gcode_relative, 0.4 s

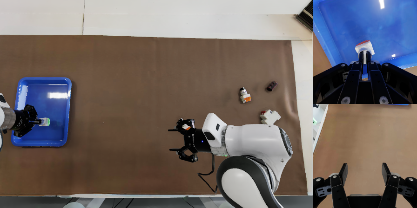R 411 -68 227, -4 70 -71, 100 6 0, 66. L 479 504 112, -2 -2 -100, 96 -29 -1, 9. Camera 454 2 875, 14 -2 -99, 0 -100 2

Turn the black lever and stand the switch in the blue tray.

T1 G91 G1 X0.0 Y0.0 Z0.0 A0.0 B0.0 C0.0 S65.7
T2 G91 G1 X-0.4 Y0.0 Z-11.9 A0.0 B0.1 C-0.3 S0.4
